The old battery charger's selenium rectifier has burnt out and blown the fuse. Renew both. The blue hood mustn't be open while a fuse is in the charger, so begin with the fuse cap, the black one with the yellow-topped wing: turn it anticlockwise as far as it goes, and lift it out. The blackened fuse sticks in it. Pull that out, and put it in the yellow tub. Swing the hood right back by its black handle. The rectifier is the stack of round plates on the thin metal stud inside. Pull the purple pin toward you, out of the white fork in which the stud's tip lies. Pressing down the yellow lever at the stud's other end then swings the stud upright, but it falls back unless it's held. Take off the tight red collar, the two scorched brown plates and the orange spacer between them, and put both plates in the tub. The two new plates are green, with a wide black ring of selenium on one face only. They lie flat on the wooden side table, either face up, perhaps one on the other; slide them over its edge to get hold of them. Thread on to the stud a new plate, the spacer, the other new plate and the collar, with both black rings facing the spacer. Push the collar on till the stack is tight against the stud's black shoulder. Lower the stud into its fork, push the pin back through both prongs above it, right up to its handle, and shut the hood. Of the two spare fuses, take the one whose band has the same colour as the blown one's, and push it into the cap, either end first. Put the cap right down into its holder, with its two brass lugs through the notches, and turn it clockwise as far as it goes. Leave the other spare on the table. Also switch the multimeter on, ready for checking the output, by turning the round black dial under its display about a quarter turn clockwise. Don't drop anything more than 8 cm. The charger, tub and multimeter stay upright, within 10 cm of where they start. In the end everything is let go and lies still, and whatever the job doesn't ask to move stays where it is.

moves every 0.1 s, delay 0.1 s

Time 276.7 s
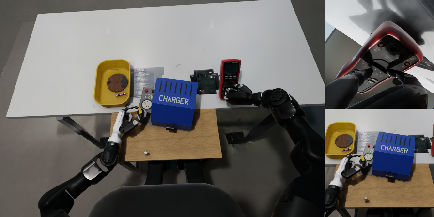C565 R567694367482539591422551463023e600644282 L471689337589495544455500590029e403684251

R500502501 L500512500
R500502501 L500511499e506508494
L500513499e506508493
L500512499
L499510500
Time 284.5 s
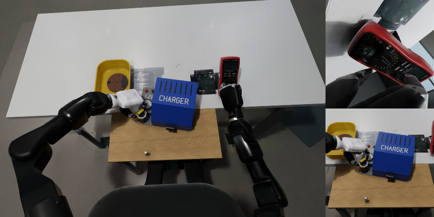C565 R569690364533550580439446559023e586687256 L469694339519597487580493560039e404634286

R538491486501495492500 L498472504
R539490486501495493500 L489473500501494500500
R536489487502494493500 L486474495501491500500
R534491488501495493500 L485477492501491500500
R525493491501497495500 L490482494501494499500
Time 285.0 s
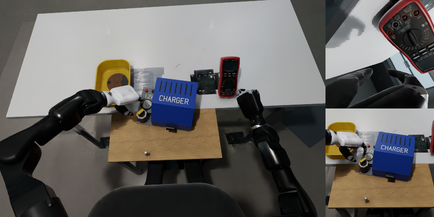C565 R584688357530547583427454551023e601681248 L466684338521597489574492567039e400628283

R514493496 L492484493500495499500
R505494500 L491486494500494500500
R501493502 L491486495501494500500
R499494502 L493487495501496500500
R499493502 L495489495500497499500
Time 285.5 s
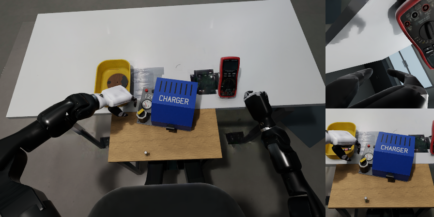C565 R590687355531546584425458551023e606678245 L461678335522597491566492575039e394625278

R499493502 L495490496500497499500
R499494502 L495491497501497500500
R499496501 L495491497501498500500
R499497501 L496490497501498500500
R500498501 L498493498
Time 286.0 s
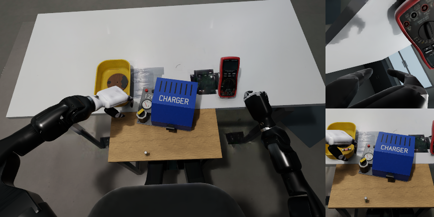C565 R590687355530546584425457550023e606678245 L459676334522597493562492578039e391623276

L500495499
L501496499
L501496499
L500496499
L500496500
L500497500
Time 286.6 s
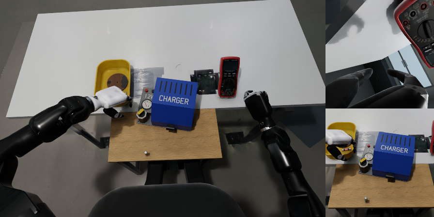C565 R590687355530545584425457550023e606678245 L458675333522597493561491579039e390622275

hold
hold
hold
hold
hold
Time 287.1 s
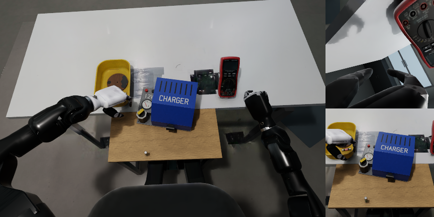C565 R590687355530545584425457550023e606678245 L458674333522597494561491579039e390622275

hold
hold
hold
hold
hold
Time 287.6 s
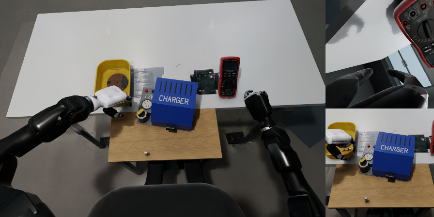C565 R590687355530545584425457550023e606678245 L458674333522597494561491579039e390622275

hold
hold
hold
hold
hold
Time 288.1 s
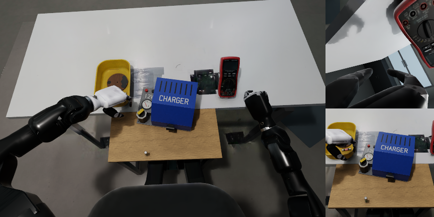C565 R590687355530545584425457550023e606678245 L458674333522597494561491579039e390622275

done
